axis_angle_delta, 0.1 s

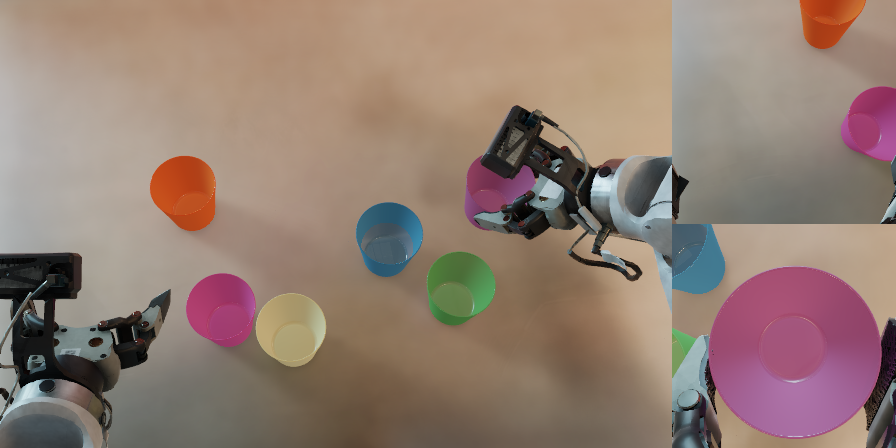R 537 -201 117, 47 55 -69, 76 -65 0, 86. L 462 238 199, 82 -13 -56, -15 -99 1, 121. Camera 191 50 994, 36 -7 -93, -18 -98 0

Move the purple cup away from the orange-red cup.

right position: -0.5 -0.8 -4.0; rotation: -0.64 0.77 -0.03 1.3; gripper: 5.8
